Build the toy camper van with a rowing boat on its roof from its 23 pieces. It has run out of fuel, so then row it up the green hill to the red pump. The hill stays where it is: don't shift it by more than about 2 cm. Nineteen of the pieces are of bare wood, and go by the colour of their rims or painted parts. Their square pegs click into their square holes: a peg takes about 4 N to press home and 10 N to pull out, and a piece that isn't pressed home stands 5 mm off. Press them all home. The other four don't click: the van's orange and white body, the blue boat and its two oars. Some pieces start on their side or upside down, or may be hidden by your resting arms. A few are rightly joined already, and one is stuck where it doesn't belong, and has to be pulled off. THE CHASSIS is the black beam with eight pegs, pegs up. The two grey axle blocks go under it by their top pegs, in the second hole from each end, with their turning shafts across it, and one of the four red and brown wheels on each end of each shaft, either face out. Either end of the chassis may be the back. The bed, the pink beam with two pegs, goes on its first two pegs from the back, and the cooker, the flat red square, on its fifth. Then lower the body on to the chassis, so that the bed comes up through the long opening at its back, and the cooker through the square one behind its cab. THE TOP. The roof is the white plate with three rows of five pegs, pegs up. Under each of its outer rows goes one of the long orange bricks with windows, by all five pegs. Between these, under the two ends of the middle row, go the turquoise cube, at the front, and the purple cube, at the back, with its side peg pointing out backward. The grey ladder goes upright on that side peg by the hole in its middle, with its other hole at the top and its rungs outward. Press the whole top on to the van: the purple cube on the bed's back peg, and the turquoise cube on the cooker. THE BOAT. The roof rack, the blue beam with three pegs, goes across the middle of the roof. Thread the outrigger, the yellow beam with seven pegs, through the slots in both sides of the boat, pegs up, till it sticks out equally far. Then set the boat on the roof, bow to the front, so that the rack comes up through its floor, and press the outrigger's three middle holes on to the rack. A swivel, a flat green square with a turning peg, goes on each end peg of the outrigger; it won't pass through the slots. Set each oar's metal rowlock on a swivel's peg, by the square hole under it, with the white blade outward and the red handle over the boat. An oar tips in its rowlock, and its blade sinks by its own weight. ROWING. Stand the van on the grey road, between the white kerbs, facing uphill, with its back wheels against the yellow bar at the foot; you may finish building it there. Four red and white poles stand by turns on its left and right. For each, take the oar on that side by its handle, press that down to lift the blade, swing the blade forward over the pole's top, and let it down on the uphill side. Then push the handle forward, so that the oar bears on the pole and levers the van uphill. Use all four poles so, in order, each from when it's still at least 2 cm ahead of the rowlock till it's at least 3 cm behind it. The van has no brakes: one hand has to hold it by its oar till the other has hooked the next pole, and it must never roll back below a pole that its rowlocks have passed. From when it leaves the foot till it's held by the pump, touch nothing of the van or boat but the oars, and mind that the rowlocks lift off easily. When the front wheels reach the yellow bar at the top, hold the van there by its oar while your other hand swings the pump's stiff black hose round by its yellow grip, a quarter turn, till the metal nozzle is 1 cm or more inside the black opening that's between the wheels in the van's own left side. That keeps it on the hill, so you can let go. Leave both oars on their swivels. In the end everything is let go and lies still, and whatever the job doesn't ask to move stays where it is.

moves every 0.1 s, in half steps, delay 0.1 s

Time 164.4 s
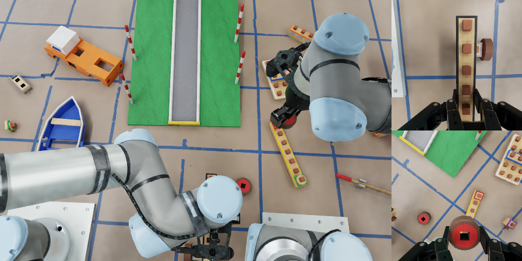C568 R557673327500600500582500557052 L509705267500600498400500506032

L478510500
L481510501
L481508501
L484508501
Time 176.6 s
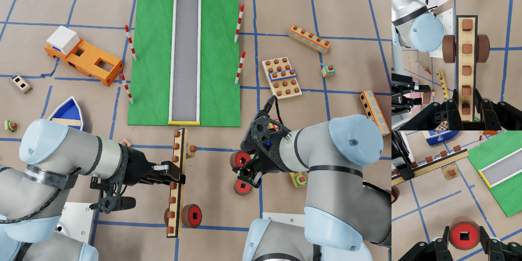C568 R525673299459590516545505589052 L490672287569572497428569503032

R474532494504488509490 L498504504501500494490
R474532494502488510490
R473534497502488510490
R471536496504488512490
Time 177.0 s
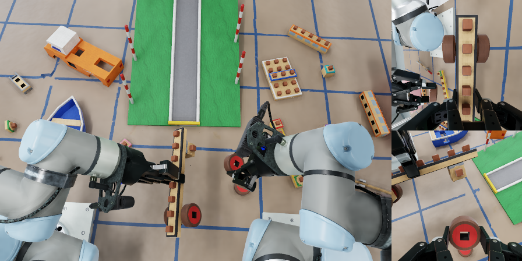C568 R522677298454588515540505592052 L490673287570571497429570503032

R469538497504488512490
R469540497504488512490
R469540497504488512490
R469540497504488512490
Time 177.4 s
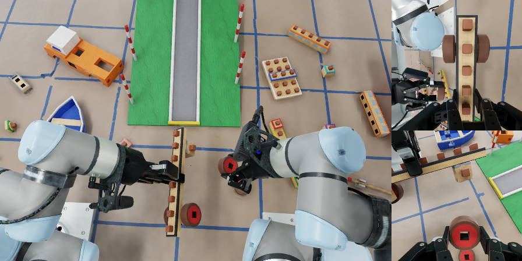C568 R518682298449585514535505593052 L490672287571571497429571503032

R471538496502488510490
R470538499502488510490
R470538499502488510490
R468540500502488510490
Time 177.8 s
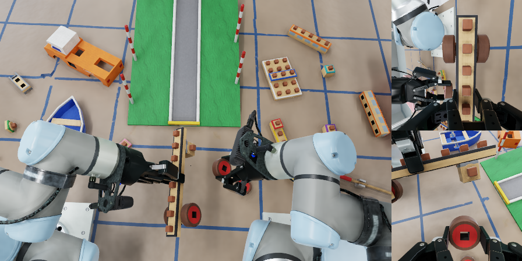C568 R515686298445582513530506595052 L490672287571571497430571503032

R468540500501488512490
R468540500501488512490
R470540502501488512490
R470540502501488512490
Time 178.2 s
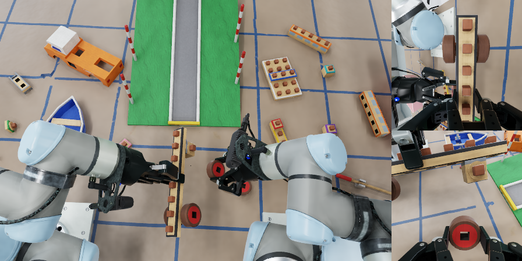C568 R511691298440580511525506597052 L490672287571571497429571503032

R470540502502488510490
R468540503502488510490
R469540504501490509490
R469540504501490509490
